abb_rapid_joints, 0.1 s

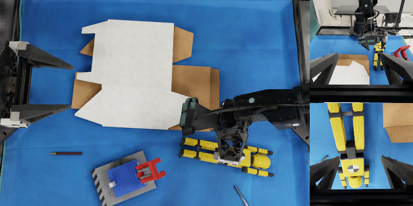R joints 7 4 35 17 57 6, -79 -176 76, -23 -9 -97, 96 -18 -21, 68. L joints 0 -54 68 0 -10 0, 0 179 307, 0 -100 -6, -100 0 1, 68. Camera -129 24 789, 20 -2 -98, 1 -100 2
T_ROB_R: MoveAbsJ [6.5,3.8,34.6,16.6,56.7,6.2], vmax, fine, tool0;
T_ROB_R: g_MoveTo 67.6;
T_ROB_L: MoveAbsJ [0.4,-54.4,67.7,-0.3,-9.7,-0.3], vmax, fine, tool0;
T_ROB_L: g_MoveTo 67.6;

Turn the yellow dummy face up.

T_ROB_R: MoveAbsJ [7.2,5.1,32.5,18.2,60.1,5.6], vmax, fine, tool0;
